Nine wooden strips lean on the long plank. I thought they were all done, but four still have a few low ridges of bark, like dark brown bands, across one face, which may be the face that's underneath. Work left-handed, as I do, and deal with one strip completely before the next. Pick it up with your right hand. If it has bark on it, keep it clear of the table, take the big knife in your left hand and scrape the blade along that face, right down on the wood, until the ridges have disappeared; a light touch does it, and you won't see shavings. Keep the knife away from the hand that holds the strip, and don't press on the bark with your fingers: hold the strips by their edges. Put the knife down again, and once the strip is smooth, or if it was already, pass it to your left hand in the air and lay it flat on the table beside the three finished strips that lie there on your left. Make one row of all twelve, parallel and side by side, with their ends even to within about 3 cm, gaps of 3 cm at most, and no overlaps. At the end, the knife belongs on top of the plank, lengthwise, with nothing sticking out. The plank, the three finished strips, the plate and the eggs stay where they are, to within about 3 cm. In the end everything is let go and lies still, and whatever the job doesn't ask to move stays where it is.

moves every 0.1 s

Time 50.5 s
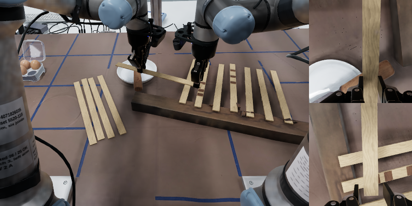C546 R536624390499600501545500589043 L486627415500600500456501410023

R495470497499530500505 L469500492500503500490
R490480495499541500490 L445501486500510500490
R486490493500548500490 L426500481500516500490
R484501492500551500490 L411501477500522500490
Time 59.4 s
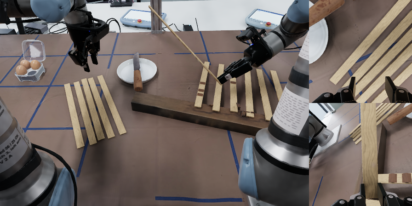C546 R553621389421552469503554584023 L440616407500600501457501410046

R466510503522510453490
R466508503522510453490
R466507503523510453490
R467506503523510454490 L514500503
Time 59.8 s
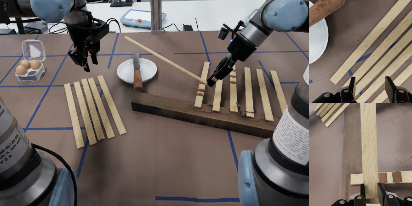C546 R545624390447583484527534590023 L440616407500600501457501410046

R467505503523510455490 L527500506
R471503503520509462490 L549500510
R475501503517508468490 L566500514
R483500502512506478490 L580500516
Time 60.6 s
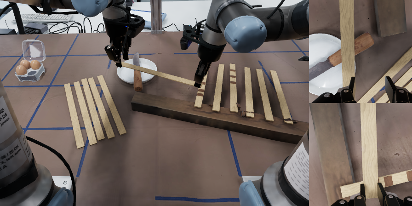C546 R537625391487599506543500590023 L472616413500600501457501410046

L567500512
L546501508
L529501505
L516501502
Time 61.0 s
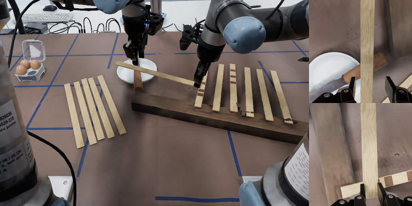C546 R536626391487599506543500590023 L484616415500600501457501410046

L508501501
L504501500
hold
hold
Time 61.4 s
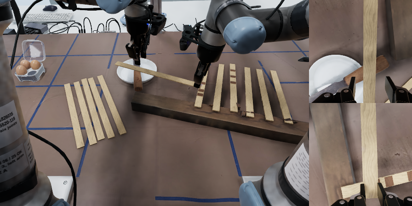C546 R536626391487599506543500590023 L486616415500600501457501410046

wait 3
L499512500
L498525500500501499500
L498533500
L497537500
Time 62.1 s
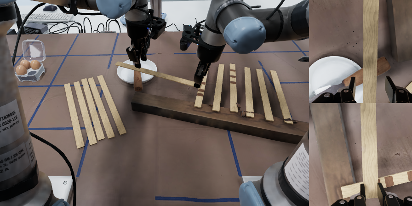C546 R536626391487599506543500590023 L486621415500600501457501410046

L498529500499501500460
L498520500499501500460
L499511500500500500460
L499506500
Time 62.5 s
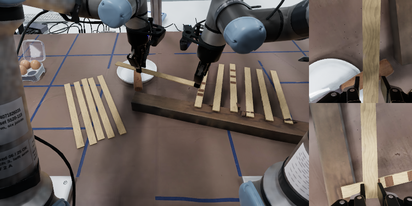C546 R536626391487599506543500590023 L486626415500600500456500410028

L499503500500500500466
L499502500500500500476
R500499500500500500523 L499501500500500500476
R500499500500500500523 L499501500500500500476
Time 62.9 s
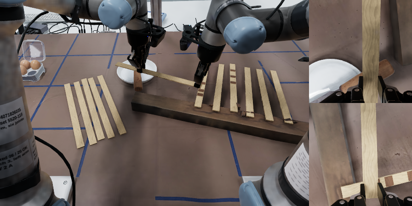C546 R536626391487599506543500590023 L486627415500600501456501410023

R502485500500503499523
R504472500499506499523
R510464514497518498522 L485500496500501500490
R515461528494530497505 L472500492500503500490
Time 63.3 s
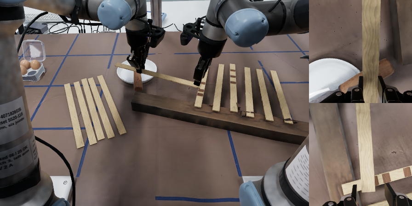C546 R537621392488599506549501587045 L484627415500600500456500410023

R520473544492540496500 L448500485500509500490
R523486556491547496500 L430499480500514500490
R523501563490551496500 L416500476500519500490
R523512567490552495500 L408500473500522500490
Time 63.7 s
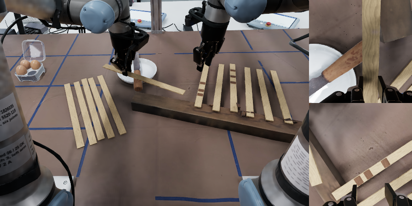C546 R543616404493600502577504564045 L469628412500600500448500415023

R522519569489553495500 L404500472500524500490
R522524570489553495500 L402501471501525500490
R521529569489554495500 L401501471501525500490
R521532567489554495500 L401501470501525500490
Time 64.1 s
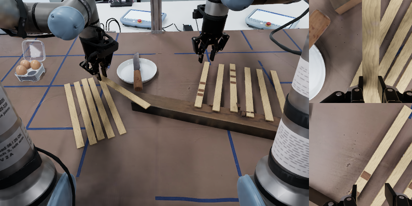C546 R548621420496600495597505524045 L445628406500600500431500427023

R519539562489553495500 L401501470500525500490
R517545556490553495500 L401502470500525500490
R513549541492541496500 L404512471500525500490
R509550527494529497500 L407522472500525500490
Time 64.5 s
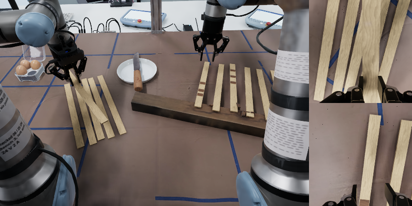C546 R553631434496599489598502482045 L421629400500600500418500443023

R505538515496517498500 L424542477501523500490
R502526507498509499500 L440559482501520500490
R501515503499504500500 L461562489501514500490
R501508501 L477559493500509500490
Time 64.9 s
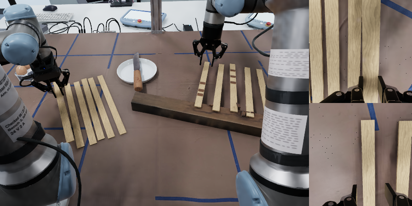C546 R553638436496599487596500472045 L405641396500600501409500458023

R501505501 L488542496500505500514
R501503500 L495526498500502500507
R500502499 L498514499500501500507
R500502499 L499506500500500500507
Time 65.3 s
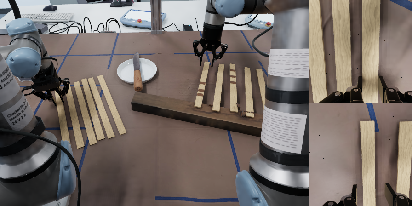C546 R554638436496599487596500471045 L403650395500600501408500460029

L500503500500500500505
hold
hold
hold
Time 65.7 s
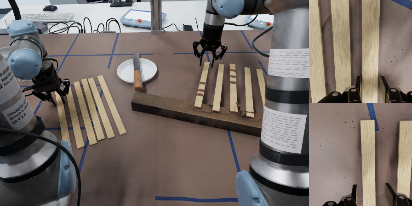C546 R554639436496599487596500471045 L403650395500600500408500460030

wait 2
R499511499 L501484501
R499522497 L502468501
R498530496 L509455505500486500500
R498533495 L516448509500473500500
R498526496 L526450514500460500515
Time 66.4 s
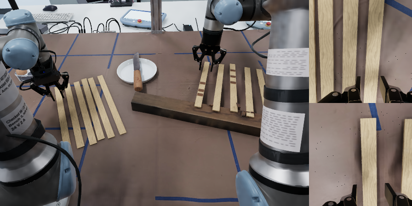C546 R553645435496599487596500471045 L404642396500600500412500452030

R498518497 L534453518500452501515
R499509499500500500460 L542460522500448501515
R499504499500500500460 L547465524500446501515
R499501500500500500460 L551471526500445501500
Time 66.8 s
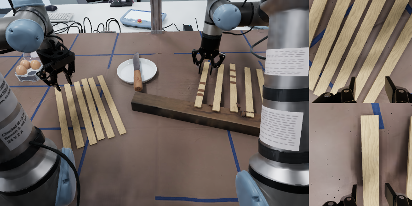C546 R553648435496599487596500472040 L414632400499600500440499420045

L553475527500445501500
R499498500500500500464 L554480528500444501500
R500498500500500500476 L555483528500444501500
R500485500500500500476 L556486528500444501500
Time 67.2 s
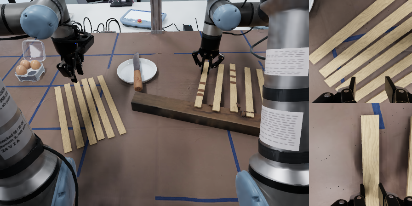C546 R553648435496599487596500472023 L427627406499600499482499402045

R500473501500500500476 L556487528500444501500
R502452507503491500490 L557487529500445500500
R504435514507483499490 L557488529500445500500
R509430527510475499490 L557488529500445500500
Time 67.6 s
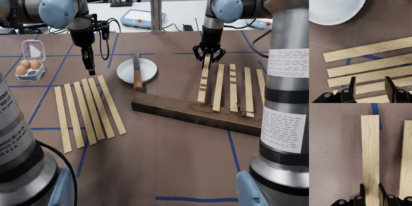C546 R554640436496599488597501477023 L440624413499600499528499404045

R513430538512470499490 L557488529500444500500
R514443541512472499490 L557488528500444501500
R515455541510475499490 L557489528499444501500
R512470531507482499490 L557491528499444501500
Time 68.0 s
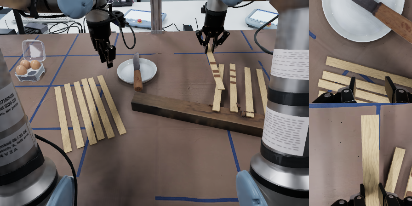C546 R557626445499600497600501500023 L454621419499600498568499427045

R509481521505489499490 L557493529499445500500
R505489512503494500490 L558497529500445500500
R503495506501497500490 L558501529500445500500
R502497504 L554511527500445501500
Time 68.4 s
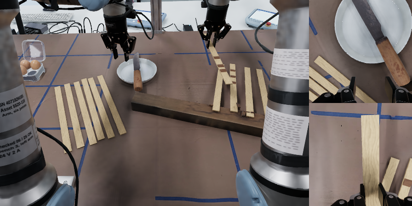C546 R558623448500600500600500507023 L468620426500600497594499465045

R502498503 L550521525500445501500
R501498502 L537530518500458501500
L525537513500470500500
L515531508500482500500
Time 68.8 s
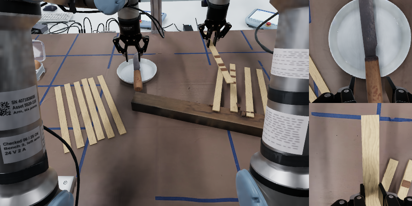C546 R558622449500600500600500508023 L478626430500600497600500502045

L508522505500490500500
L504513502500495500500
L502507500
L501504500
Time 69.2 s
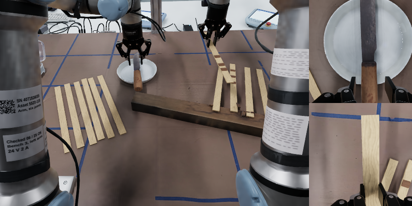C546 R558622449500600500600500508023 L479630431500600497600500508045

L501502500
hold
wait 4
L499514501
L499530501500498500500
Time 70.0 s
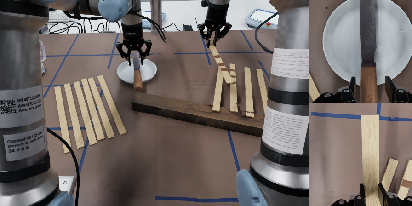C546 R558622449500600500600500508023 L479631431500600497600500509045

L499540502
L499545502
L499535501
L499524501
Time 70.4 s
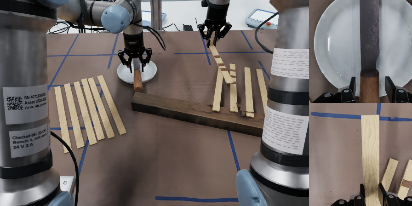C546 R558622449500600500600500508023 L479641431500600497600500510045

L499513500500500500460
L499505500500500500460
L499502500500500500460
hold
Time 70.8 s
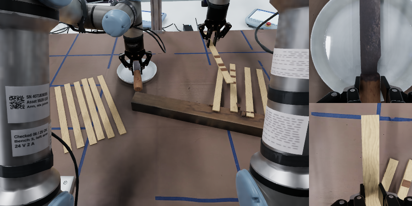C546 R558622449500600500600500508023 L479643431500600497600500510031

L499500500500500500467
L499500500500500500470
L499485500500501500470
L500470500500501500470
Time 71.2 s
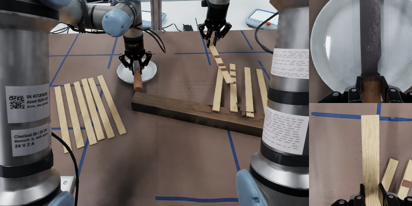C546 R558622449500600500600500508023 L479643431500600497600500510029

L501463499500514500490
L503459501501528500490
L506461500501540501490
L509464499502548501490
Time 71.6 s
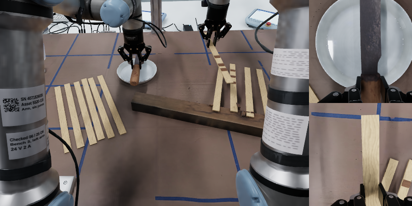C546 R558622449500600500600500508023 L480634431500600497600500491029

L512466499503552502490
L515467498504554503490
L519468498505555504490
L522469497506555504490
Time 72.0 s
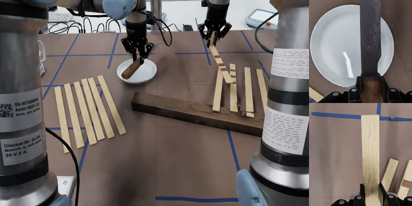C546 R558622449500600500600500508023 L483627430497600500586503449029

L526470496507555505490
L529470496508555505490
L535471495510555505490
L539473494512555505490
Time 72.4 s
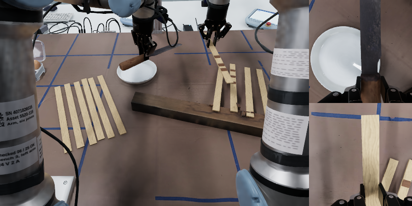C546 R558622449500600500600500508023 L489621429495600509554510417029

L549473492516553505490
L557473491520552505490
L572472488526539506490
L583470486531527507490
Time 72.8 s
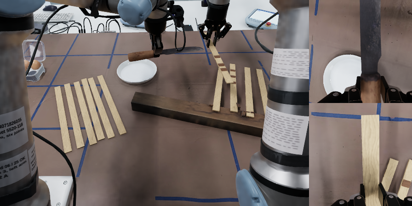C546 R558622449500600500600500508023 L503615427499597525516525405029

L593469486537515506490
L600469487541507505490
L596482504545502504490
L590494520547500504490
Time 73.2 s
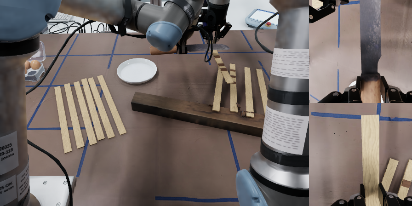C546 R558622449500600500600500508023 L525609425498583556505556417029

L565506531538499503490
L542513537528499501490
L523513528517499501490
L511510519509500500490
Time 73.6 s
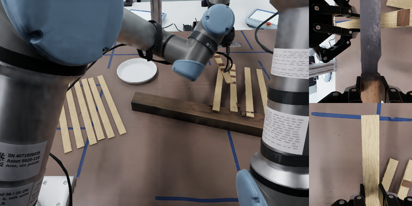C546 R558622449500600500600500508023 L537611432497566575505575434029

L505505511504500500490
L503502506
L502500503
L501499502
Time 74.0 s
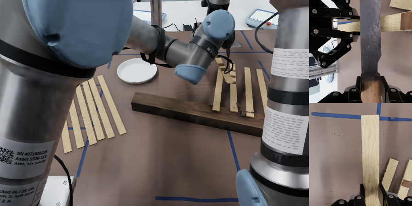C546 R558622449500600500600500508023 L539613434497564577505577436029

L500498501
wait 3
L504506498500501500490
L508513496500502500490
L508516497
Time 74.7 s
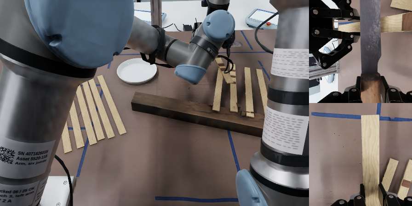C546 R558622449500600500600500508023 L539613434498564577505577436029

L507518498
L505515494
L504512489
L504511478
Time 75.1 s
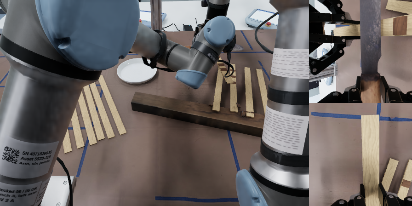C546 R558622449500600500600500508023 L540616433499564577504577436029

L504510468
L504510461
L505509457
L505508455
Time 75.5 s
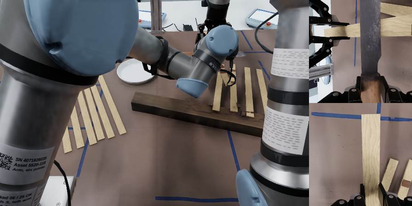C546 R558622449500600500600500508023 L541619425499564577504577436029

L505508454
L505508454
L505508454
L505508453
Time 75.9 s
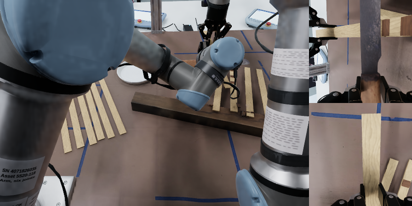C546 R558622449500600500600500508023 L542621414499564577504577436029

L505508453
L504508453
L504508453
L504502454
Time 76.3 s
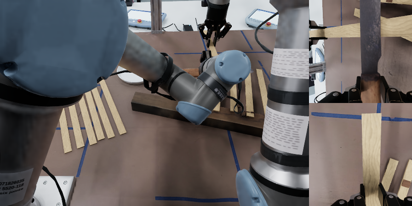C546 R558622449500600500600500508023 L543623403499564577504577436029

L504496455
L490482470497500499490
L476470483493500499490
L453475506481501498490
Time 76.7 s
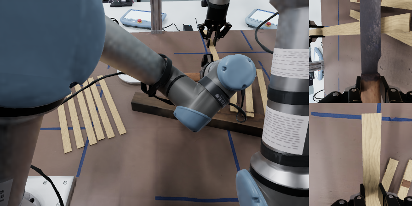C546 R558622449500600500600500508023 L541619395499566575504575434029

L434483524470501498490
L419495537462498497490
L411503544458495496490
L411507544459483494490
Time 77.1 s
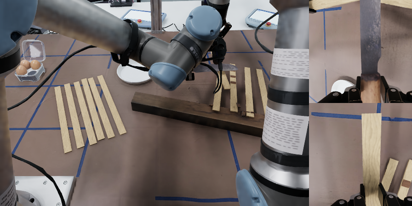C546 R558622449500600500600500508023 L524617404498584554506554416029

L414508544462473492490
L422507540467462491490
L428507537472455491490
L436506533477450491490
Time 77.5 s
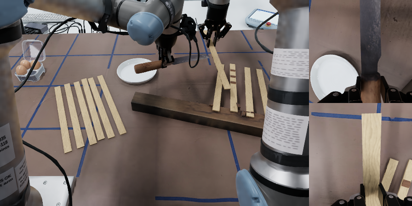C546 R558622449500600500600500508023 L505619415493596527532527409029

L441508531480448491490
L446510529484446491490
L450512527486445491490
L455517525489445491490
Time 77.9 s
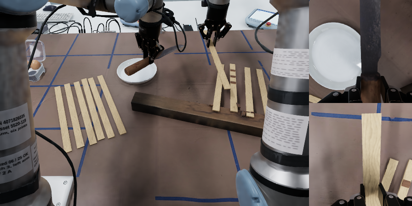C546 R558622449500600500600500508023 L491621423492599509570512430029

L459521523491444492490
L466527519493444492490
L471532517495443493490
L478538513496445495490
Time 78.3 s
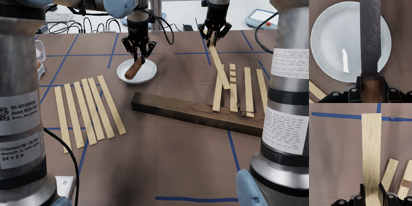C546 R558622449500600500600500508023 L483627429497600500595503469029

L483543510497447496490
L489547505498461498490
L493549502498474499490
L496538500499485499516
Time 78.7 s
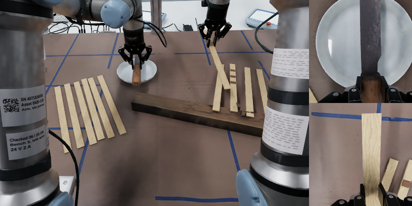C546 R558622449500600500600500508023 L480637431500600498600500503029

L498527499499493499516
L499516499499497500516
L500509499500498500516
R495501497500506500490 L500492499500499500514
